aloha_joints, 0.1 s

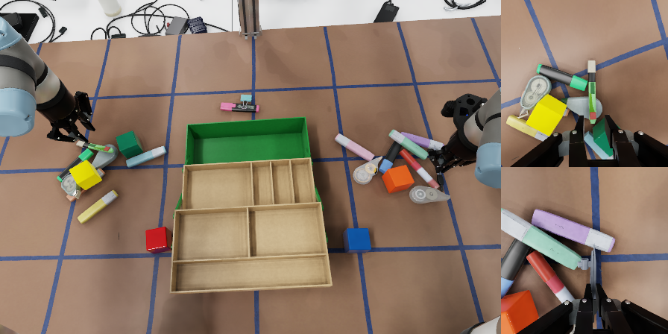R joints 63 -71 118 -138 -89 -25, 512 -476 22, 0 0 -100, -2 -100 0, 8. L joints -73 -111 -100 -59 90 -54, 600 418 109, -1 0 -100, 94 -33 -1, 30. Camera 183 -30 793, 41 4 -91, -1 -100 -5
[-1.279, -1.931, -1.748, -1.033, 1.572, -0.937, 0.33, 1.108, -1.239, 2.066, -2.415, -1.562, -0.435, 0.09]

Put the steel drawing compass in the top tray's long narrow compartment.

[-1.279, -1.931, -1.748, -1.033, 1.572, -0.938, 0.33, 1.130, -1.338, 2.072, -2.320, -1.563, -0.346, 0.00]
